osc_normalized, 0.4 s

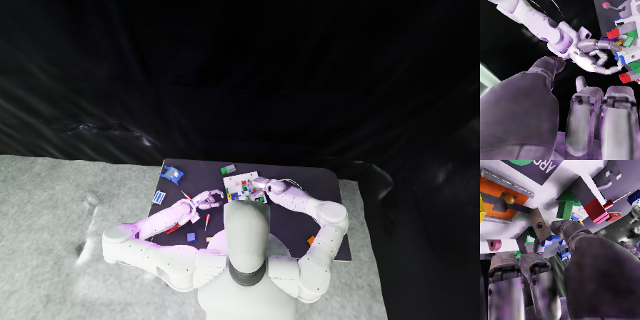R 476 -6 87, -13 48 -87, -95 -30 -2, 18, tips -37 -82 197, -34 -106 195, -18 -75 99, 1 -78 91, 19 -87 80. L 363 141 196, -6 -98 -16, 95 0 -32, 29, tips -44 77 197, -42 114 197, -17 75 101, 3 76 93, 21 82 84. Camera -86 36 1324, 53 2 -85, 8 -100 2

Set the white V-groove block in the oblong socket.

[0.001, 0.001, -0.004, 0.008, -0.004, -0.001, 0.72, 0.000, 0.000, 0.000, 0.000, 0.000, 0.000, 0.000, 0.000, 0.000, 0.000, 0.000, 0.000, 0.000, 0.000, 0.000, 0.000, 0.000, 0.000, 0.000, 0.000, 0.000, 0.35, 0.000, 0.000, 0.000, 0.000, 0.000, 0.000, 0.000, 0.000, 0.000, 0.000, 0.000, 0.000, 0.000, 0.000, 0.000]
